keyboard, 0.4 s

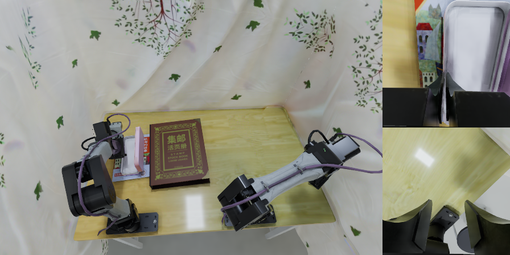R 382 731 282, 33 89 30, 66 1 -75, 52. L -348 868 450, -5 85 52, 99 -1 11, 2. Camera 908, -2 83 56, 100 3 0

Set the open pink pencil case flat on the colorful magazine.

L> d1 f4 z19
